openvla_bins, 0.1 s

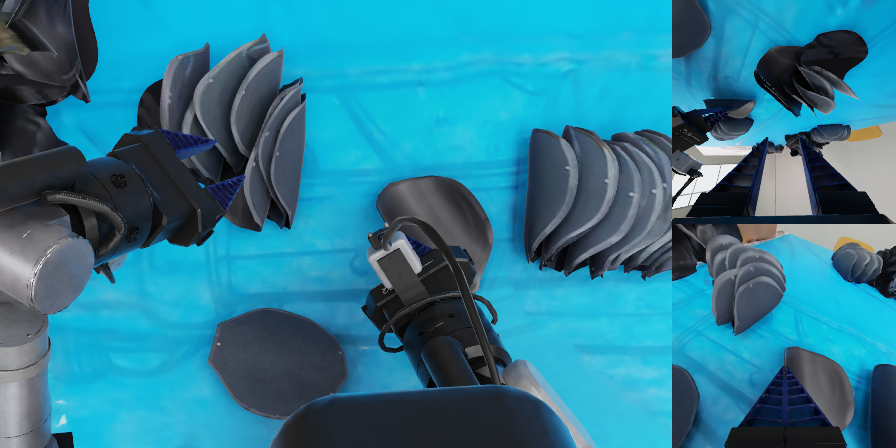R 65 14 1073, -32 -62 72, 84 -54 -10, 2. L -117 -61 970, 47 -25 85, -63 -77 13, 46. Camera 1132, 0 -19 -98

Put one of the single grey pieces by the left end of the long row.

129 126 131 129 128 131 0 128 129 128 121 131 116 112
